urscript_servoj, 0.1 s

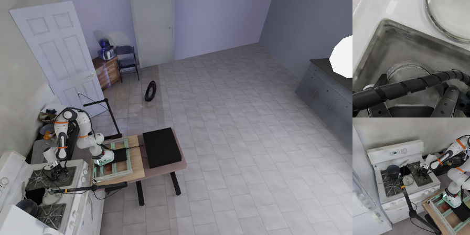R joints -81 34 85 -159 -23 157 -79, 341 182 13, -11 41 -91, 97 26 0, 83. Camera -526 1364 1767, -19 -69 -70, -96 26 0
servoj([-1.4107, 0.5964, 1.4876, -2.7829, -0.4087, 2.7355, -1.3715])
rq_move(16)

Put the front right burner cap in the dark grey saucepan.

servoj([-1.5734, 0.6241, 1.7387, -2.7597, -0.3829, 2.5959, -1.2979])
rq_move(67)
